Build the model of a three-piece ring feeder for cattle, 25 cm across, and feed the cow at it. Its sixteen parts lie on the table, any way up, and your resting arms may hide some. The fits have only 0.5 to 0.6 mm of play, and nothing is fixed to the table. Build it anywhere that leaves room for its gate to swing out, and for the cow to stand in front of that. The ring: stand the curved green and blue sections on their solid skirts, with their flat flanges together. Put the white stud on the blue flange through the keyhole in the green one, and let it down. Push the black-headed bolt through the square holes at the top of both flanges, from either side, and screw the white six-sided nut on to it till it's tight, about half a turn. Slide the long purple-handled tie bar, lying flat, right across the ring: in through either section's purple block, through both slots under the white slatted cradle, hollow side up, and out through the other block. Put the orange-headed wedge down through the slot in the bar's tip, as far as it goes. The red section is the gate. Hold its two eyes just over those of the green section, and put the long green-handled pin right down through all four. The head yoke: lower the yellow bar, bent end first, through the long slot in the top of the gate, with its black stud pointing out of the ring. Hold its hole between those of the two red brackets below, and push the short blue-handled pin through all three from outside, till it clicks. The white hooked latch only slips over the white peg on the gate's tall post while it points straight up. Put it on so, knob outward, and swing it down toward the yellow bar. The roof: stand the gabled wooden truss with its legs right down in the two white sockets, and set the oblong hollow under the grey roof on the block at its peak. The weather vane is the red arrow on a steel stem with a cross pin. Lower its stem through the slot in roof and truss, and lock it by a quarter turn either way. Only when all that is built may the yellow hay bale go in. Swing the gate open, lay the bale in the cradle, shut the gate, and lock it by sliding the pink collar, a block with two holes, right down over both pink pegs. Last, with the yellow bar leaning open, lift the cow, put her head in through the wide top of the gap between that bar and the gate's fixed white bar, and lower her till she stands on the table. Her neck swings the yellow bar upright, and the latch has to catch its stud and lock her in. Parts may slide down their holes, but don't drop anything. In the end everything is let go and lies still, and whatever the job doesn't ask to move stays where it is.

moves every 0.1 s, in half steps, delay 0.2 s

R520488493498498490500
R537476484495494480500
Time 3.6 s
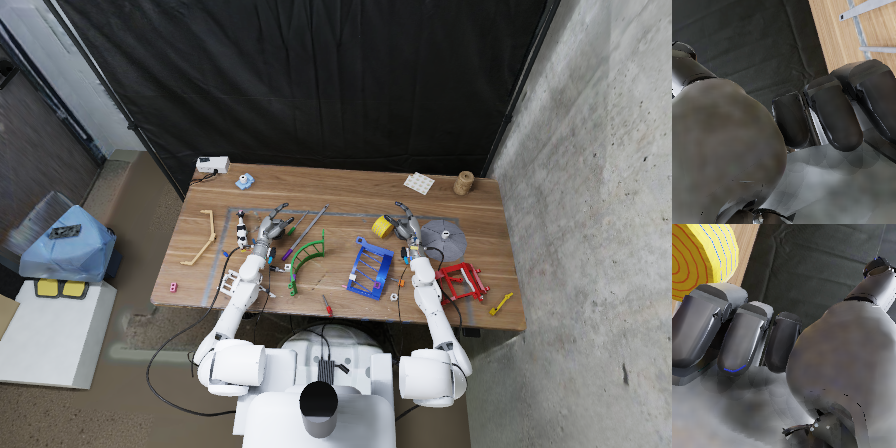C559 R554800442413504549453463420096e587779296 L456802441593486534475544586095e410781304

R553464482495492472500
R553462480492492466500
R547464480490490464500
R543466480490490464500
R541468482492490464500
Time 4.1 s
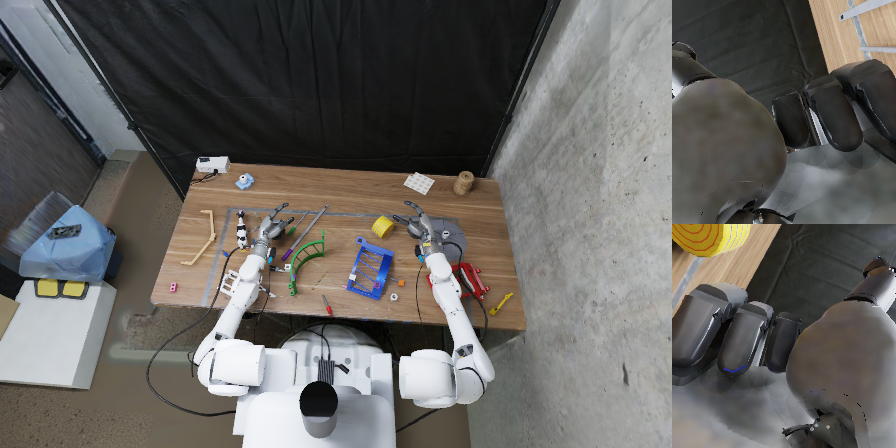C559 R565794438414529542450468419096e600770292 L456802441593486534475544586095e410781304

R539470482492490464500
R539472482490490464500
R539470482490490462500
R541468484492490462500
R541468484492490464500
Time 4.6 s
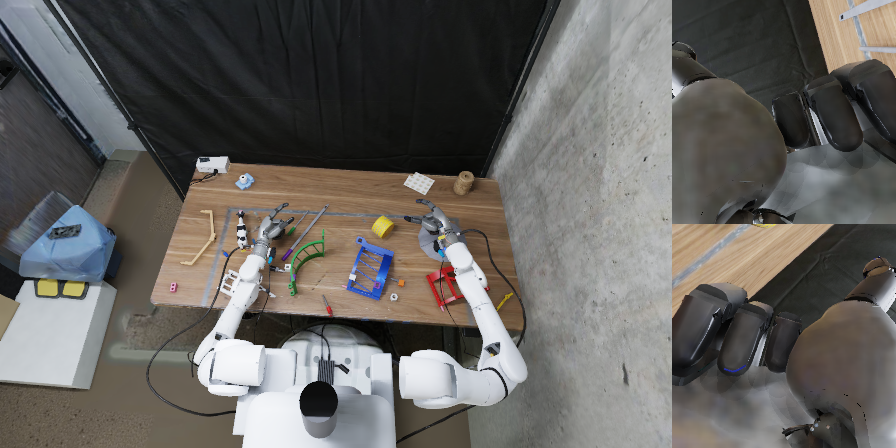C559 R575787434424558531449477417096e613754290 L456802441593486534475544586095e410781304

R543468482490490464500
R545466482490490464500
R549460484493492468500e514458495
R553458482495492472500e510472492
R532472489497496486500
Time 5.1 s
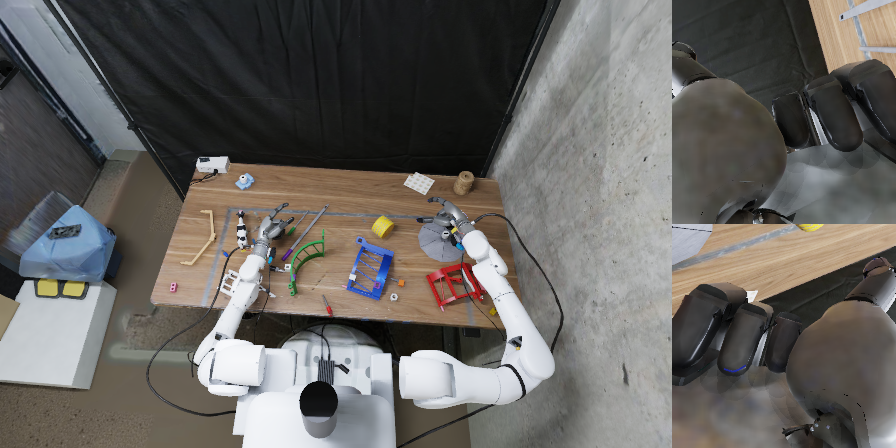C559 R586780429444581519451486414096e620739290 L456802441593486534475544586095e410781304

R512488497
hold
hold
hold
hold
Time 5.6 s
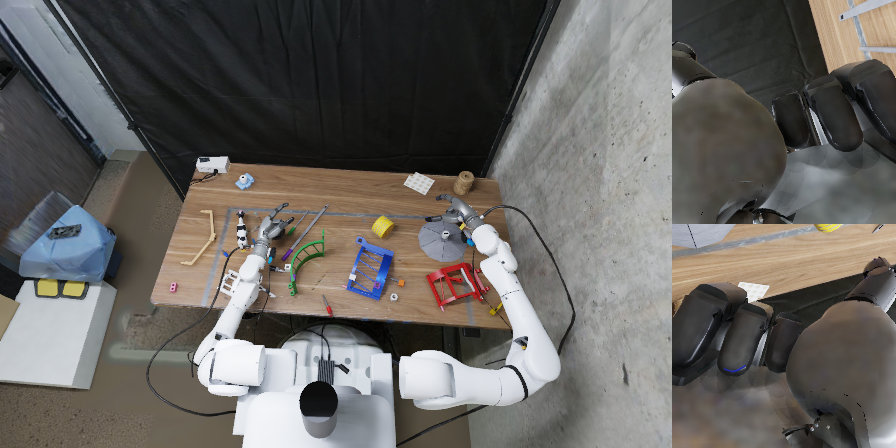C559 R590776428449584518451488414096e621736289 L456802441593486534475544586095e409780303

L505478482494502500460
L508454464490504500460
L511428443484506501461
L515422431478508499479
L524418421474512501494
L528420419470512501500
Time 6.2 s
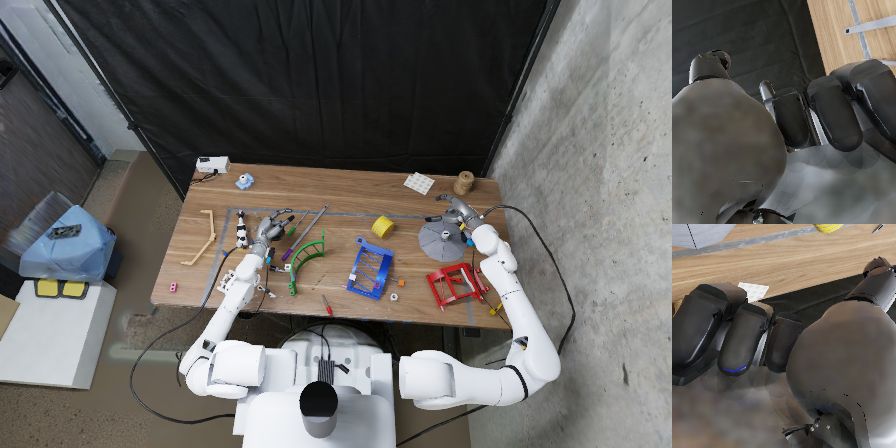C559 R590777428449584517451488414096e621736289 L458790432594488533478555581030e400776295

L537438426472510501500
L541458436476510503500
L540472446478510501500
L546482452480508501500
L552494454478508501500
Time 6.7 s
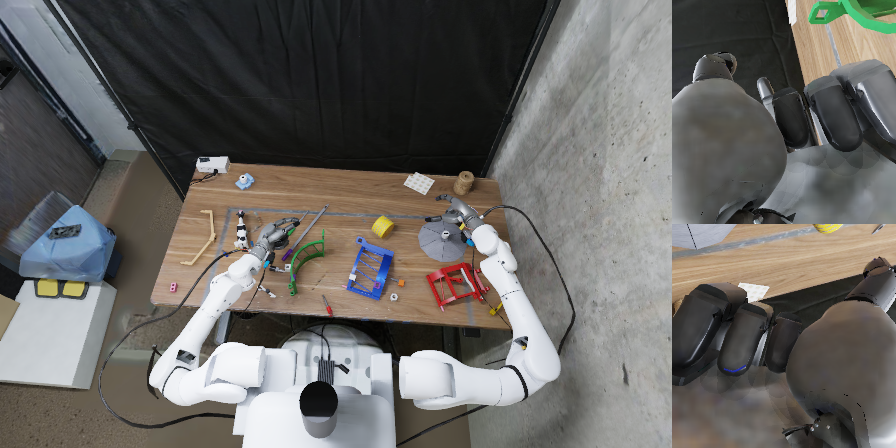C559 R590777428449584517451488414096e621736289 L467777415596495527486574566030e388767289

L550496460480508501500
L550500466480508501500
L558508465476510499500
L555508469480510499500
L553508476480508499500
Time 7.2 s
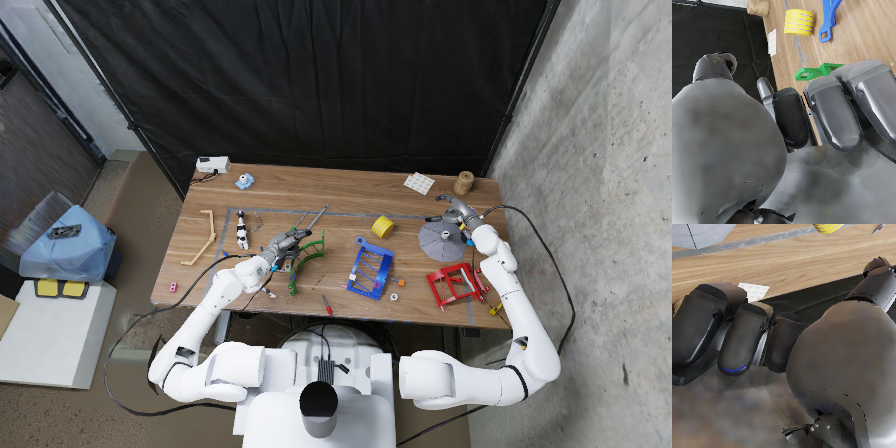C559 R590777428449584517451488414096e621736289 L480779405598500521490587549030e388766293

L559516471476508499500
L555514473480508499500
L551522482480508499500
L553534484478508499500
L551534486478508499500e510492548
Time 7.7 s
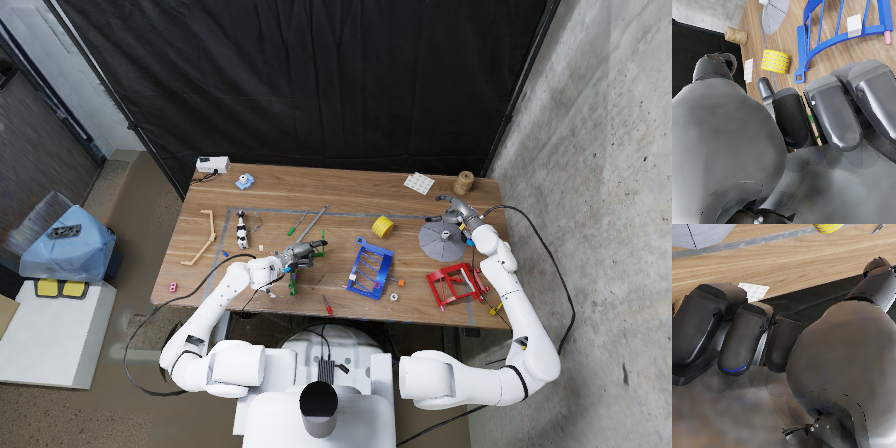C559 R590777428449584517451488414096e621736289 L493784397599502514493595531030e393768303

L546542496478508499500e506486552
L537556510478506501500
L535560514478506501500
L531560519480508499500e523488555
L523562529480508499500e519482559
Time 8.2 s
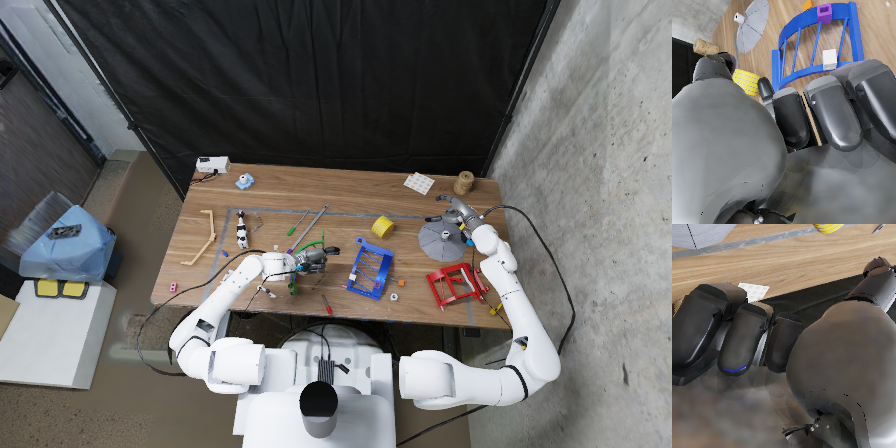C559 R590777428449584517451488414096e621736289 L504796396600504507496599511030e397768314

L514564535480506501500
L514558533484504501500
L515550529488504501500
L513542523490504500500
L511532518492504500500
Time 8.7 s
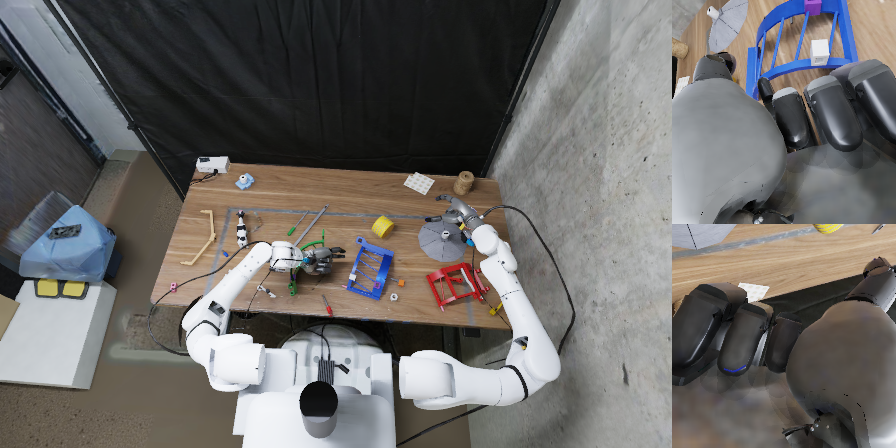C559 R590777428449584517451488414096e621736289 L508812403600504502496600496030e404766325

L511526514494502500500e513490523
L510520510e511492518
L508516510
L508514508498500498500
L510512506
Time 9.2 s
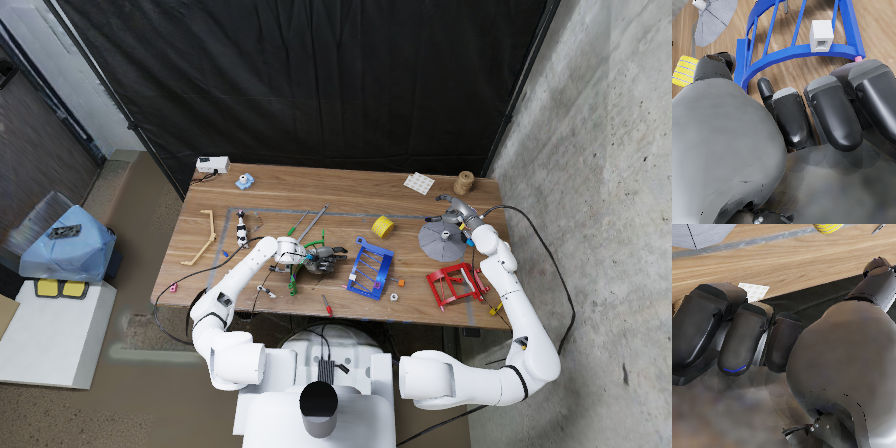C559 R590777428449584517451488414096e621736289 L510818406600504500496600492030e408766330

L508514506
L508514504498502500500
L506510504
L504504502
hold
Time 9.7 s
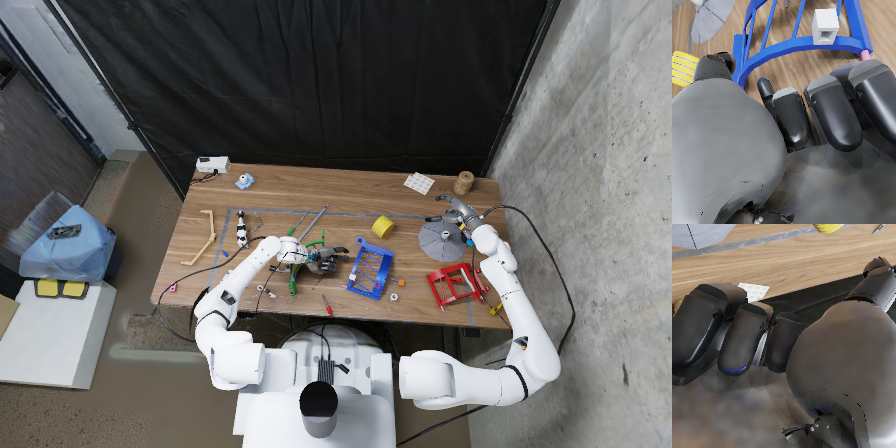C559 R590777428449584517451488414096e621736289 L511822407600503500497599490030e410766332

hold
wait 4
L516510497
L530520497
L538524494
L532520495498500500500
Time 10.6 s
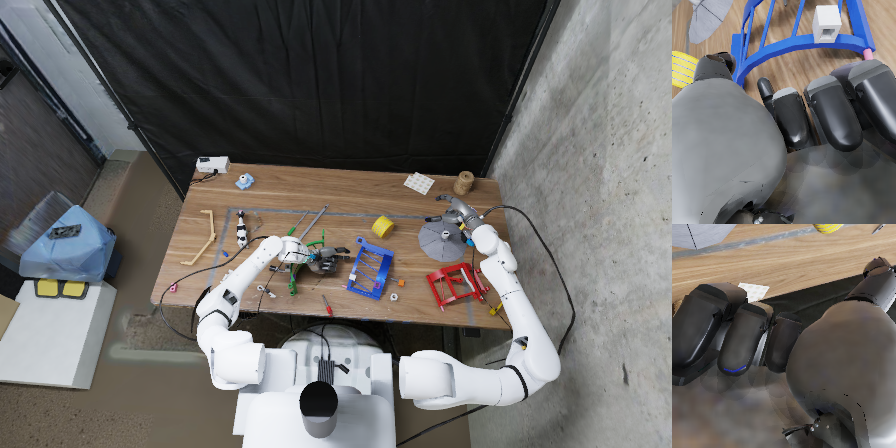C559 R590777428449584517451488414096e621736289 L514824407600504499496599490030e413766332

L524514497
L518512501
L516510503
L516508501
L512506501
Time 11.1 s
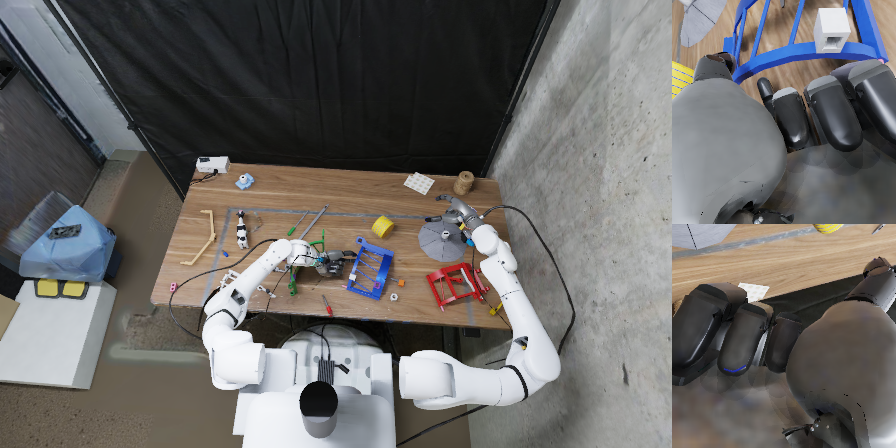C559 R590777428449584517451488414096e621736289 L520828406600504499496599489030e417768333

L510506502
L512506501
L512506501
L506504502500500500469
L502502500500500500469
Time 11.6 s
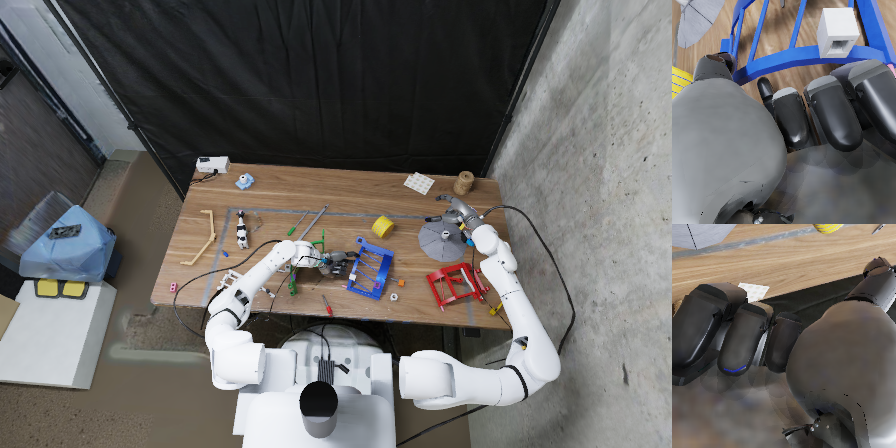C559 R590777428449584517451488414096e621736289 L523829406600504499496599490030e419768334

hold
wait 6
L502474498
L502446500502502502496
L504428508516510509496
L505426518527516515496
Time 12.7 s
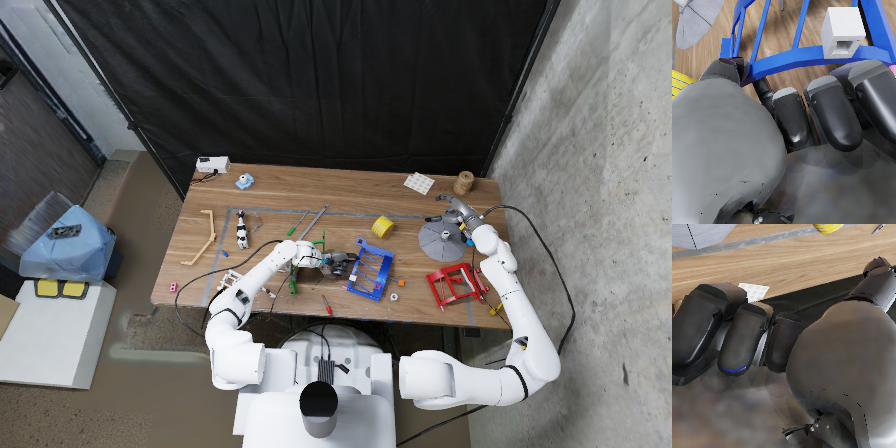C559 R590777428449584517451488414096e621736289 L524826404600505498495599489007e419768335

L509430516531518517496
L509438514531520517496
L511446512531520519496
L513450513531520519496
L519452513531520519496
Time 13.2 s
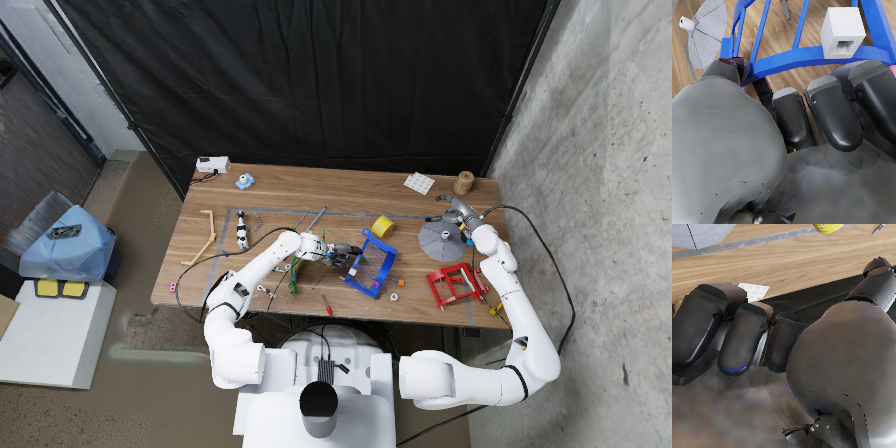C559 R590777428449584517451488414096e621736289 L525813406596522486480597514007e419763340

L523452511529520517496
L525454511529520517496e510456538
L525458513531520519496e510452540
L523460517533520521496
L523460519531520519496
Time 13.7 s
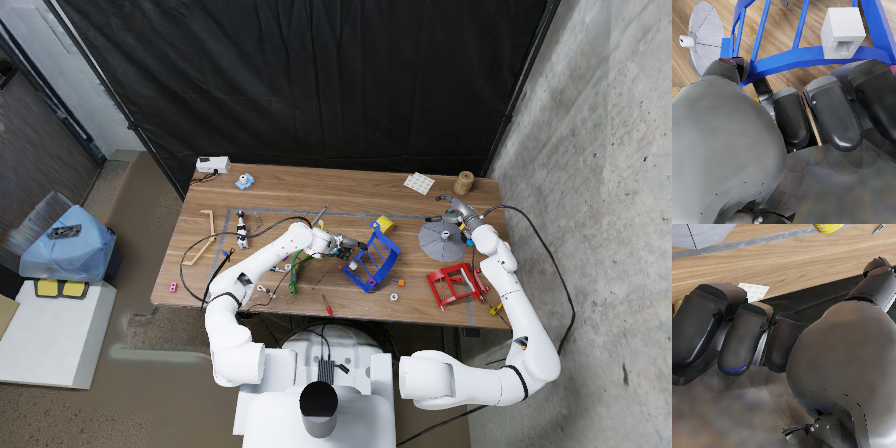C559 R590777428449584517451488414096e621736289 L530806407588542477470586541007e422756346

L529462513529522517496
L529464513529522519496
L529466511531520519496
L531466511531520517496
L533468511529520519496e523446529
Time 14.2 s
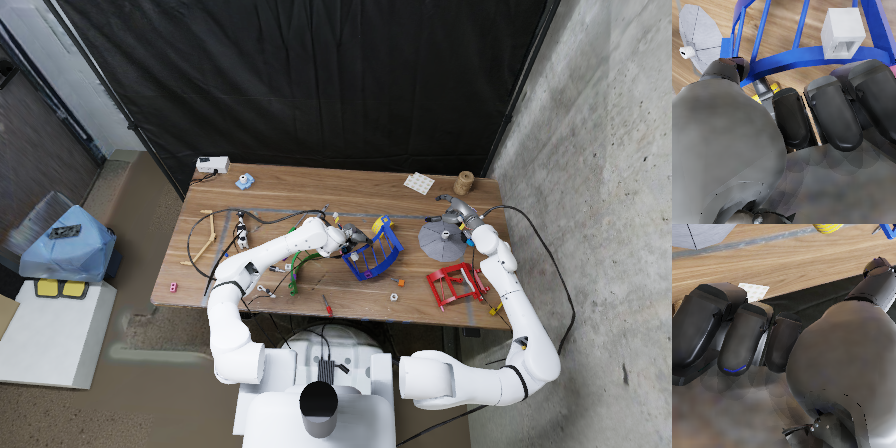C559 R590777428449584517451488414096e621736289 L535800410574562476466567566007e427747353

L533468513529520519496e527440531
L531466519533520519496
L531468519533520519496
L535474512529522519496
L537476514529520519496
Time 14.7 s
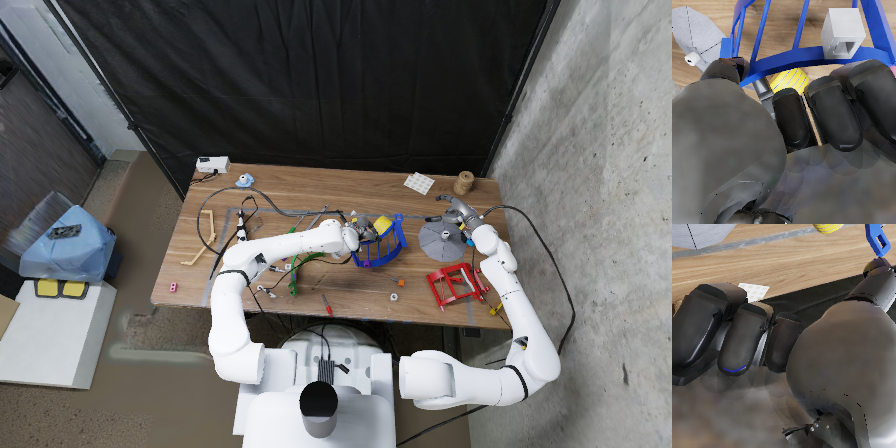C559 R590777428449584517451488414096e621736289 L542796412559579482470542585007e434737359

L535486518531520519496
L537498516531520519496e545454512
L529516513529518519496e540464508
L519522515529518519496
L511528512525516515496
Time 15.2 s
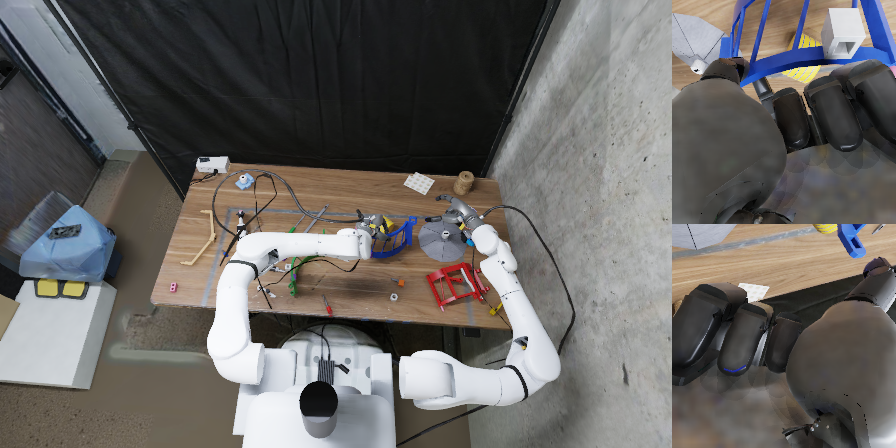C559 R590777428449584517451488414096e621736289 L551797414543590493482516597007e443730361

L508528506519512511496
L506522506512508509496
L504514508508504504496
L504508508
L502508508
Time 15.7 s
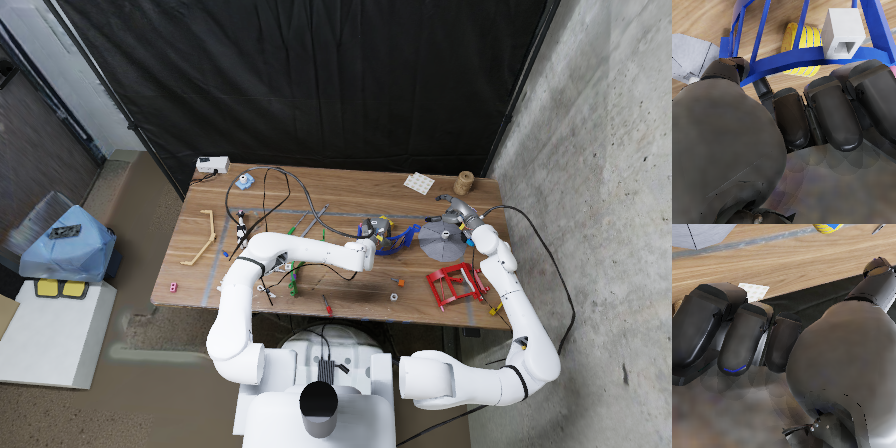C559 R590777428449584517451488414096e621736289 L553804415533594502490502600007e449729361

L502508506
L504506506
L504506506
L504502506504500500496
L502496506
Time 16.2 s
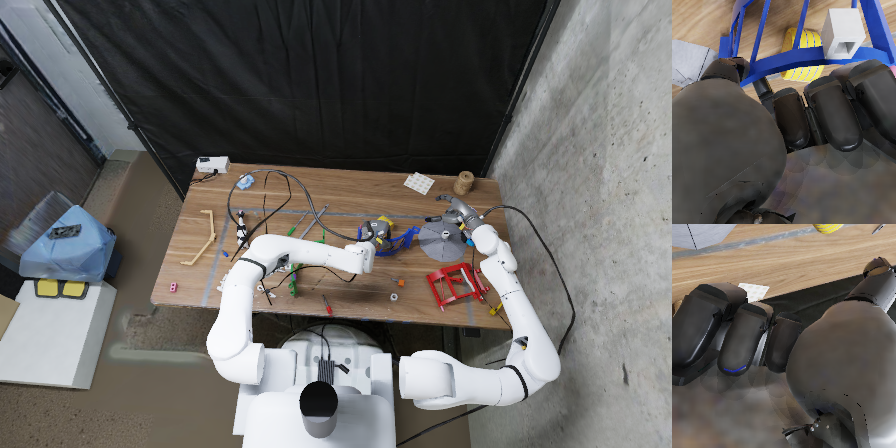C559 R590777428449584517451488414096e621736289 L553808415533594502490501600007e449730360

L502492506
L502490508
L502490508
L502490506
L502492506
L502494504
L502494502
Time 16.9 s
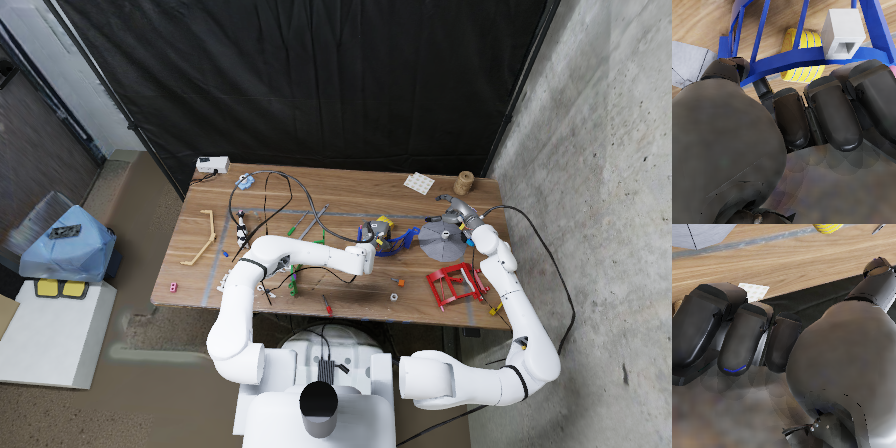C559 R590777428449584517451488414096e621736289 L553809415533594503490500600007e450731360

L500496502
hold
hold
hold
L500506500502498500496
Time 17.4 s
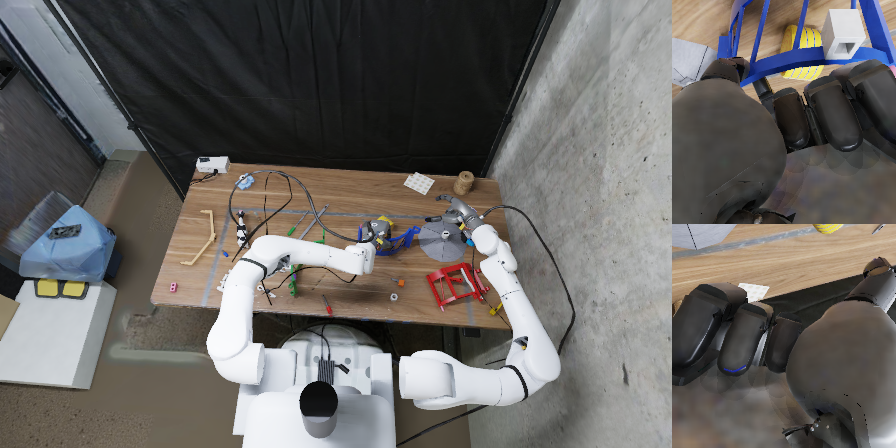C559 R590777428449584517451488414096e621736289 L553808416533594504490500600006e450731360

L498512500502496500496
L498520496502494502496
L498520496
L502520496
L500514498500500500527
L500508496500500500527
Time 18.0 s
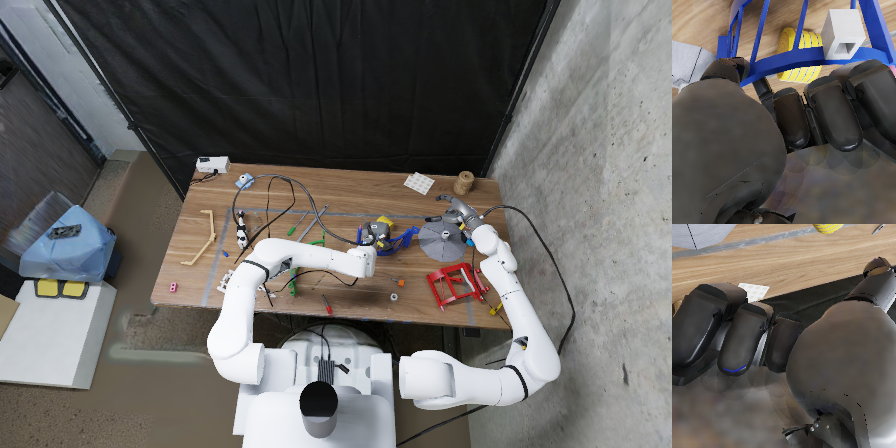C559 R590777428449584517451488414096e621736289 L552811416533594507487497599006e451734359

L500506496498500500518
L500508494
L500508496
L500506496
L500506496
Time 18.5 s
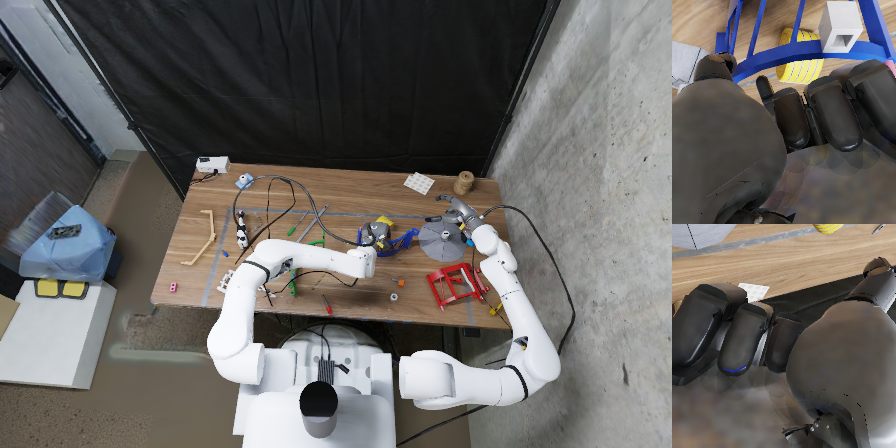C559 R590777428449584517451488414096e621736289 L553811416533594507487497599028e452734359

L500504496
hold
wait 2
L490472496
L480444495
L467434485508506494500
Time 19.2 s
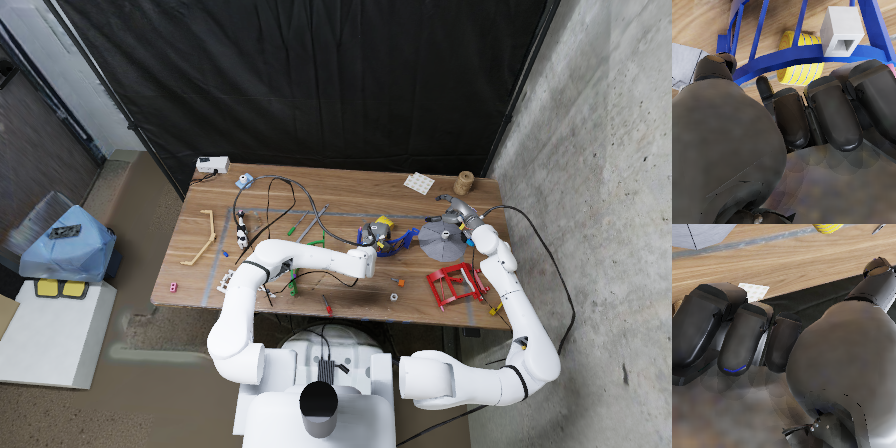C559 R590777428449584517451488414096e621736289 L552811414532594505488499599028e449734359

L459444470511512487500
L454466458507514488500
L452482454507508478500e397536481
L450490450509504468500e386566459
L437510443506498466500
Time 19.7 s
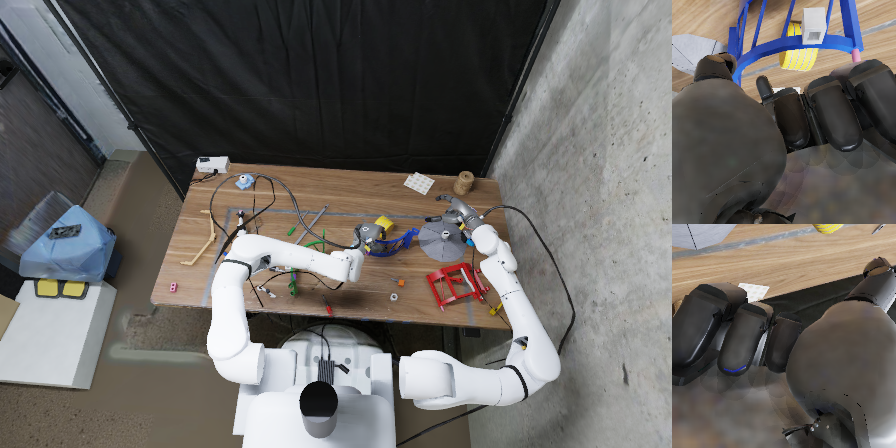C559 R590777428449584517451488414096e621736289 L544798407544589510496491599028e432734359

L434514447508494466500
L430514457515490469500e412578424
L426516461517488475500e422592403
L426520463521490481500
L424520465525490487500
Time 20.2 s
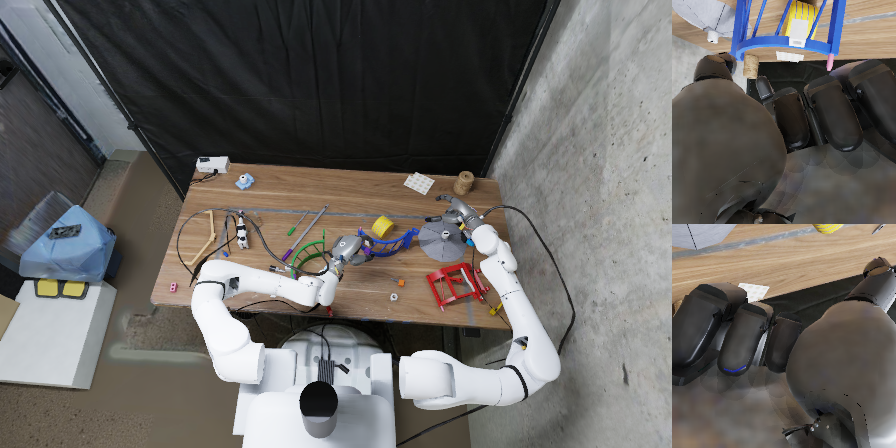C559 R590777428449584517451488414096e621736289 L530795398567570525488477597028e410749344

L427520473530492497500e451558400
L429522479530494503500
L435522483529498511500
L441516487531500515500
L448508490531504517500
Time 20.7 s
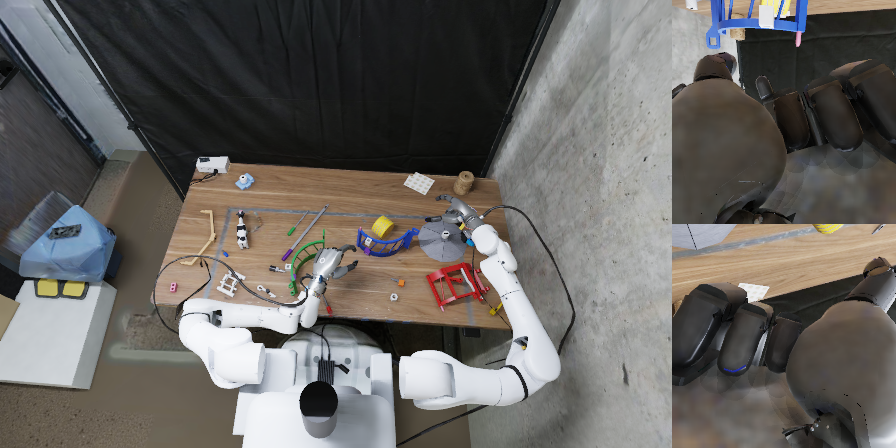C559 R590777428449584517451488414096e621736289 L515796392568558546484451586028e398762324

L450512492529504519500
L452506494531506523500e470488467
L454506494529506523500
L454508498527506525500
L458504496527508525500
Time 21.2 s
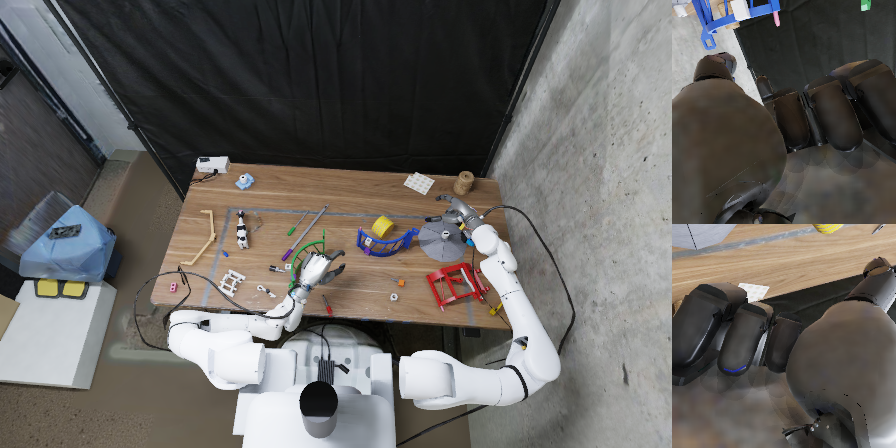C559 R590777428449584517451488413096e621736289 L504796389562553558499427568028e391760316

L460502498527510525500e473478475
L460500498527510527500e473480471
L458504500525508527500
L460504498525508527500
L462500500527510527500
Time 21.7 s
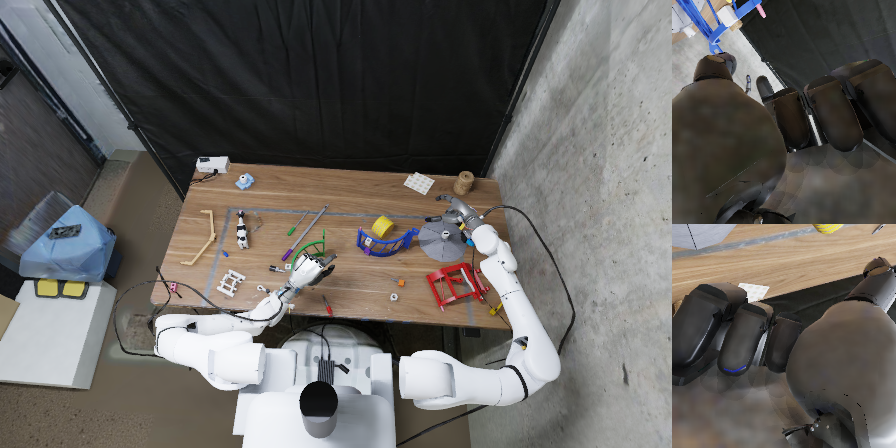C559 R590777428449584517451488413096e621736289 L496796386556551565522415547028e385754312

L464498500525510527500
L464498502523510529500
L464498502523512529500
L468496501521510531500e477462483
L468496503520508533500e477460479
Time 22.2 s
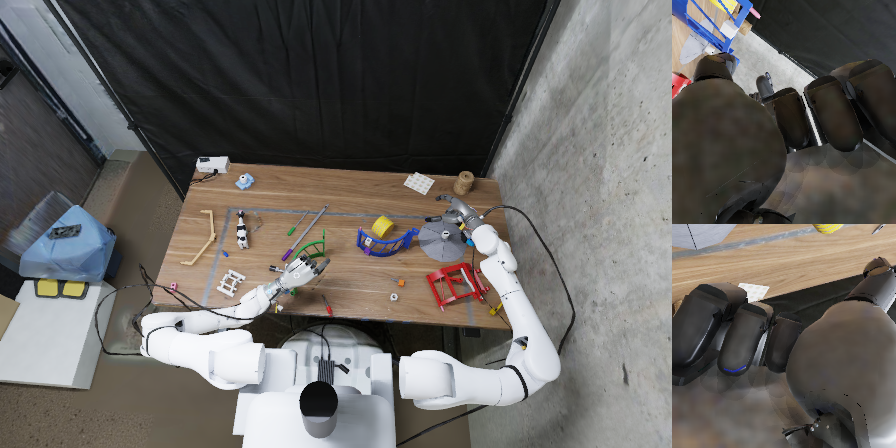C559 R590777428449584517451488413096e621736289 L489795385552549571547415524028e379746310

L468492499519510531500
L468494497519512531500
L468492501521512529500
L468488505523512529500
L466490506525514529500
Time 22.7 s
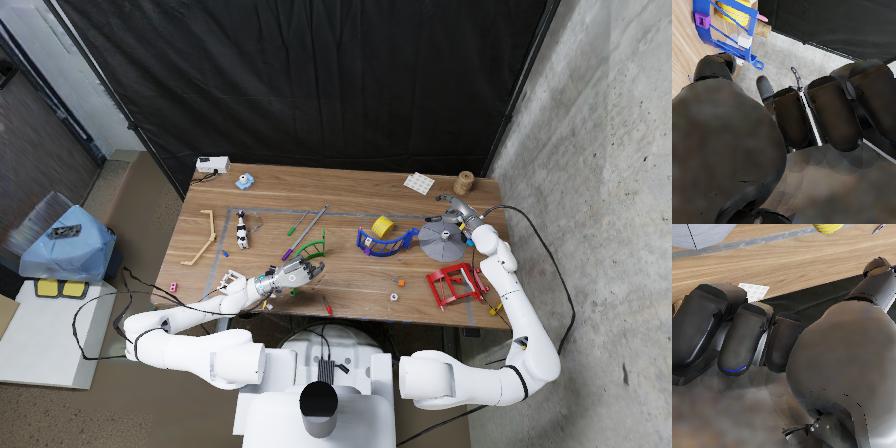C559 R590777428449584517451488413096e621736289 L482796383545550574570429505028e375736307

L466488506525514527500
L464490506523514527500
L464490506523514527500
L462488508525516525500
L456498502525516525500e496504466
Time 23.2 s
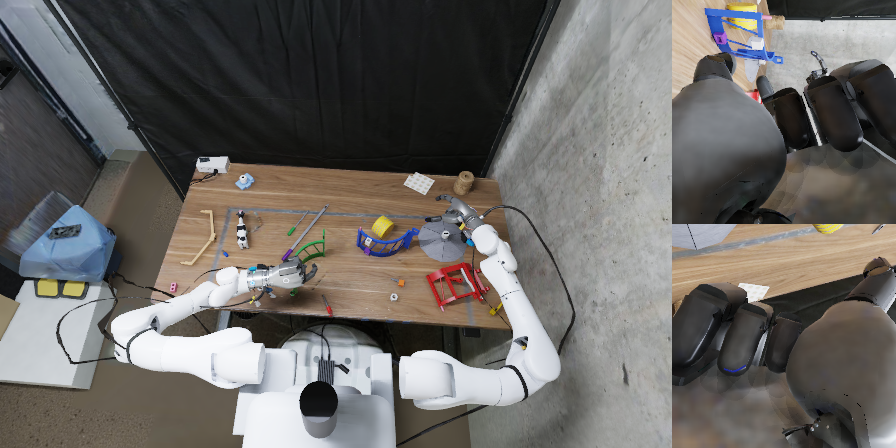C559 R590777428449584517451488413096e621736289 L475794384545544578584449481028e373730304

L450506498525520529500e497498474
L444506505525520529500
L451502522523514529500
L457502532521510529500
L466498538519504525500
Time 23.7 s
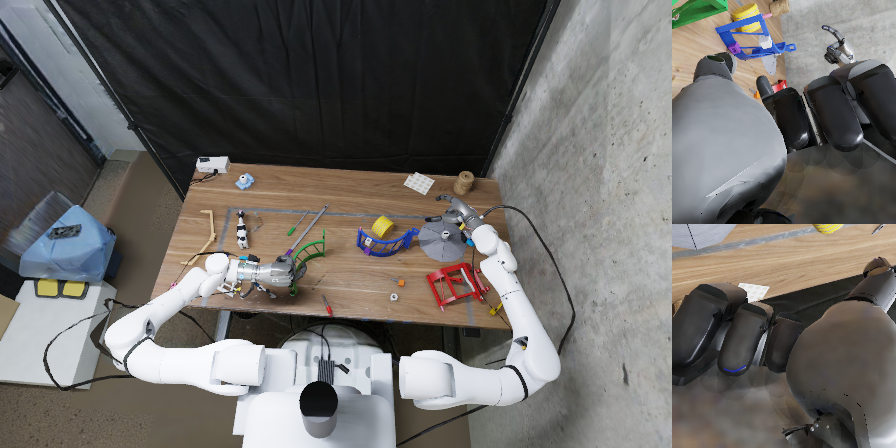C559 R590777428449584517451488413096e621736289 L465794386548537580588475459028e372729301

L474498537517500521500
L481500529515500517500
L491506518508500510500
L499508514504500506500
L501510512
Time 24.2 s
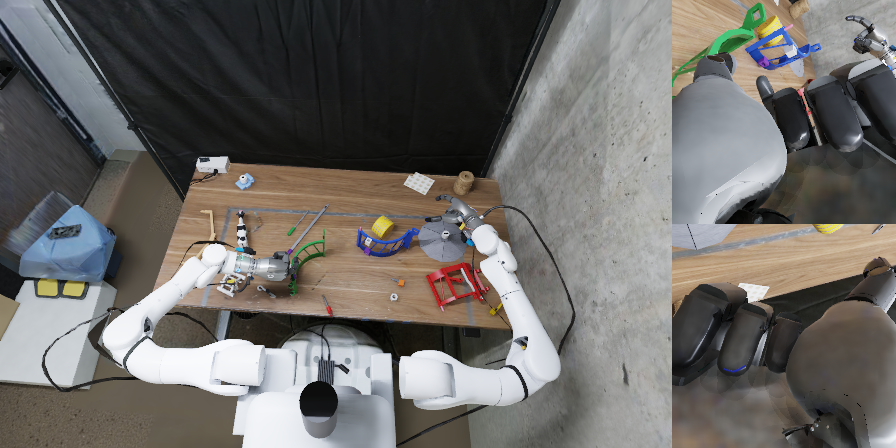C559 R590777428449584517451488413096e621736289 L459795393543535583589496455028e372729301

L500510510502498502500e504532494
L500512508e506532492
L500514504500498502500
L498514504
L500504506
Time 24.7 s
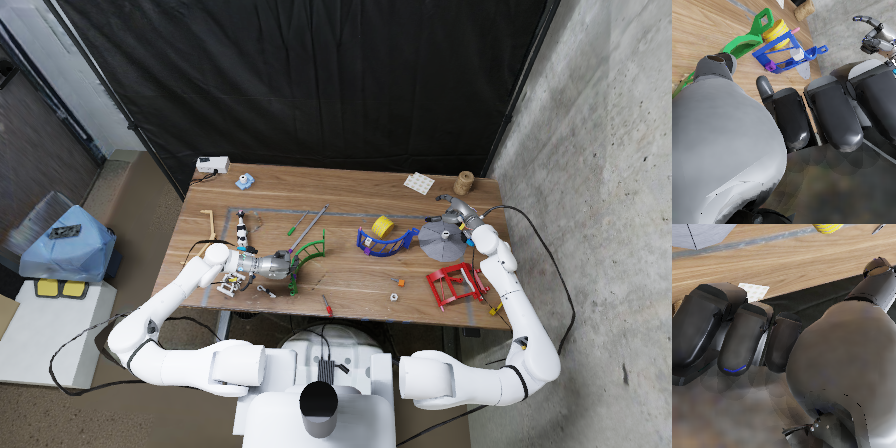C559 R590777428449584517451488413096e621736289 L459799395541535584590499456028e373734301

hold
hold
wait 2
L504518504
L508536510502500500500
L513542511
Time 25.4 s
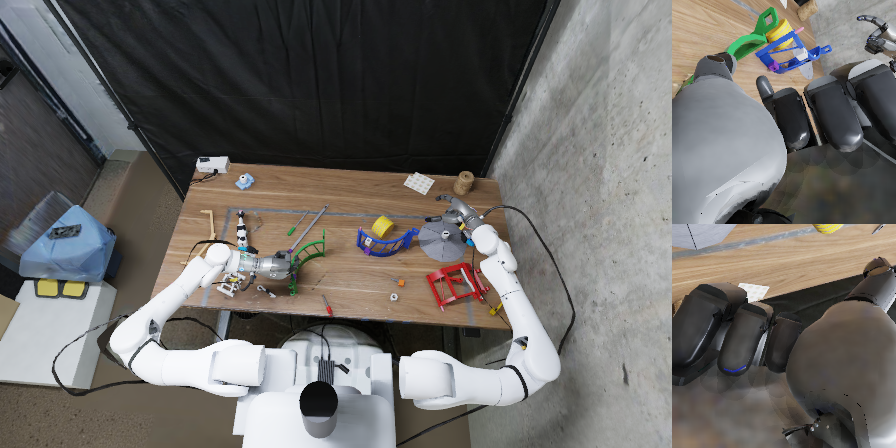C559 R590777428449584517451488413096e621736289 L459800396541534585590500457028e374737301

L514532509
L510522508
L506518508
L504516508
L506512508
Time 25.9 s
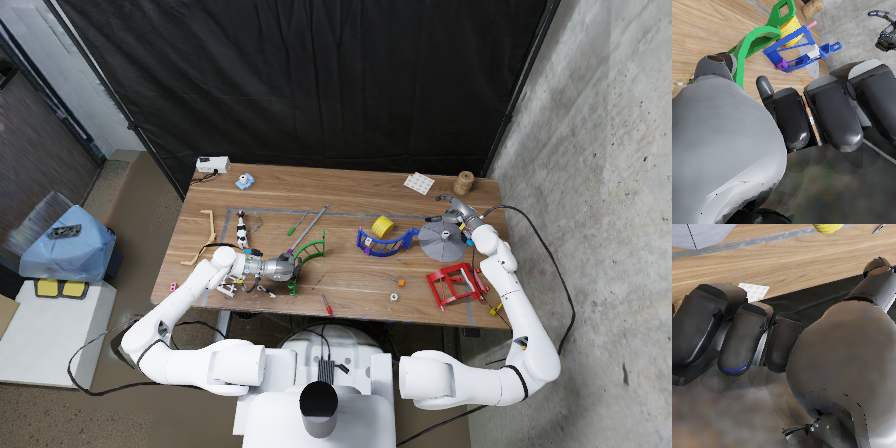C559 R590777428449584517451488413096e621736289 L461809398541534585590500457028e377744303

L504510506
L504512506
L502512506
L504512504e503498512
L500510502500500502471e498492510
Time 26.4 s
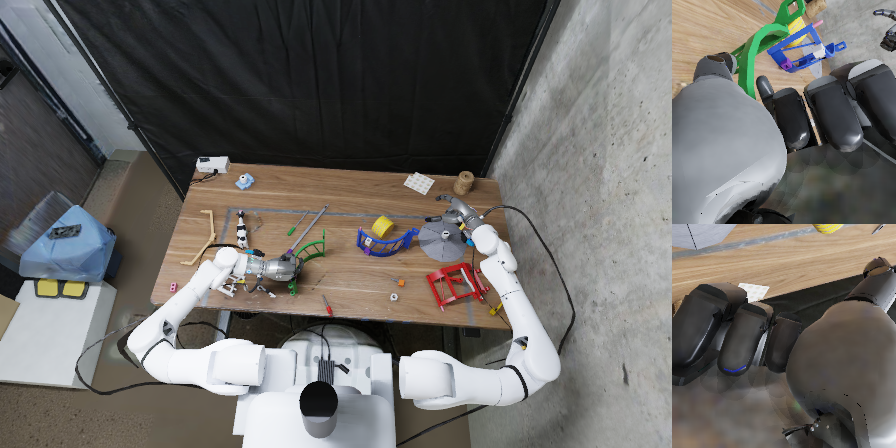C559 R590777428449584517451488413096e621736289 L463811400541534585590500457028e378747304

L496508500500500504471
L494506500500500502494
L494506500
L494506500
L494506500
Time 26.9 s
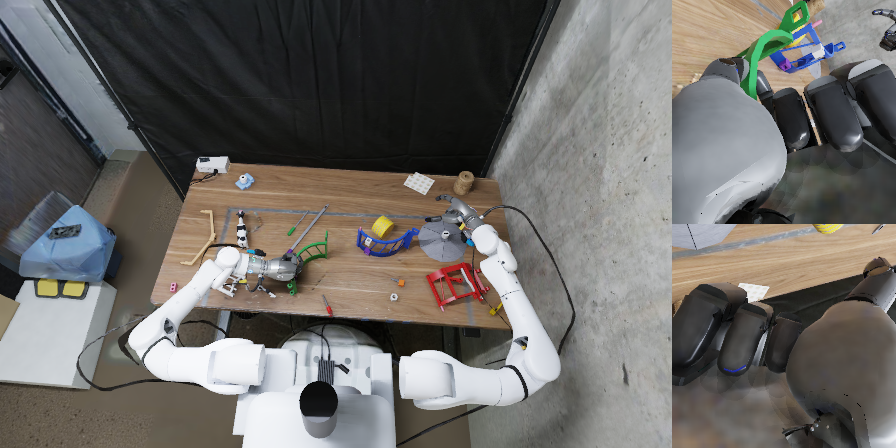C559 R590777428449584517451488413096e621736289 L463812400542533585590499456007e378747305

L494506500
L494506500
L494506500
L494506500
L494506500
L496506500
L496506500
L494506498
L494506498
L496506500
L496506500
L496506500
L496506500
R480508497498498490460 L500480506
R458514494495494480460 L505452514
R446512490495492474462e495510520 L522446537502492500496
R450508492495492474478e493520524 L541448558506486496496
